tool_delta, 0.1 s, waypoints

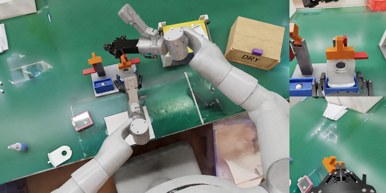R -130 835 379, -89 43 17, 33 34 88, 3. L -68 964 314, -21 39 90, 97 1 23, 70. Camera 1036, 0 97 23, 100 0 0

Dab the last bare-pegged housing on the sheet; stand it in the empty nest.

R516495526500500499499 L508501480500501499501
